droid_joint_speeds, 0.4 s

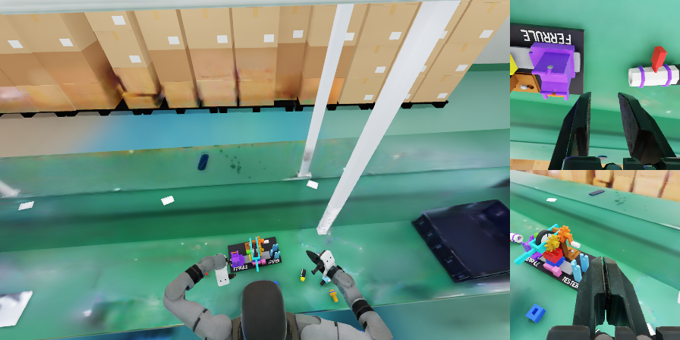R joints 55 -87 -31 -22 80 -19 26, 259 -216 229, 79 56 -25, 58 -82 -1, 0. L joints -87 75 -89 -13 28 -24 -60, 280 170 111, 28 5 -96, -20 98 -1, 25. Camera -47 25 1129, 66 -4 -75, -7 -100 -1

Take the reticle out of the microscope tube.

[0.00, 0.00, 0.00, 0.00, 0.00, 0.00, 0.00, 1.00, 0.40, 0.20, 0.10, 0.26, 0.31, -0.18, 0.41, 0.71]
